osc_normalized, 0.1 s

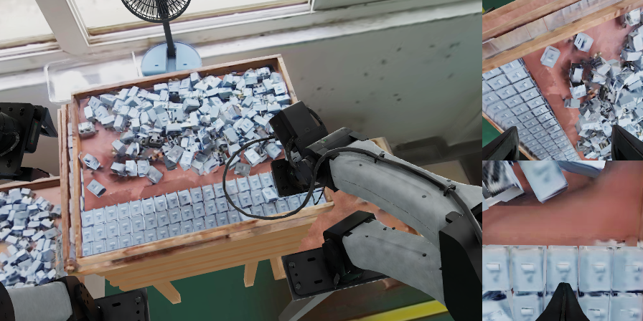R 182 -186 30, 32 1 -95, 1 -100 -1, 0. L 245 228 188, 17 -22 -96, 92 -31 23, 65. Camera -116 -6 737, 45 -11 -88, -22 -97 1

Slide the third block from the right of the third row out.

[-0.008, -0.002, 0.008, -0.003, 0.009, 0.002, 1.00, 0.000, 0.000, 0.000, 0.007, -0.002, -0.018, -0.31]
